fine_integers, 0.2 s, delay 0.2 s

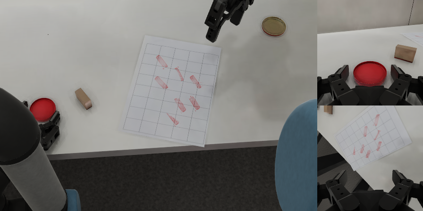R 636 -93 219, -19 20 -96, 68 -68 -28, 85. L 578 334 15, 89 -37 -26, -38 -93 0, 78. Camera 67 77 919, 49 -3 -87, -6 -100 0
63631,-9316,21942,-26544,-11042,1490,8483,57763,33366,1451,22757,-4464,17502,7846

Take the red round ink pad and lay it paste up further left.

63612,-9326,21918,-26542,-11053,1481,8500,55485,34182,5024,22804,-4460,17420,7841
